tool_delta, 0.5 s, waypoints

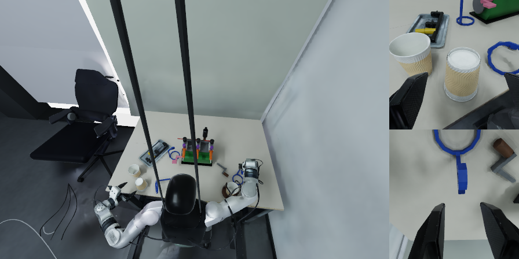R 332 883 409, 3 94 34, -100 0 8, 34. L -366 915 288, 55 34 76, 81 -2 -58, 81. Camera 1026, 2 77 63, 100 -2 0

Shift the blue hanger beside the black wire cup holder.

R497503541496498493501 L487499566500500501501
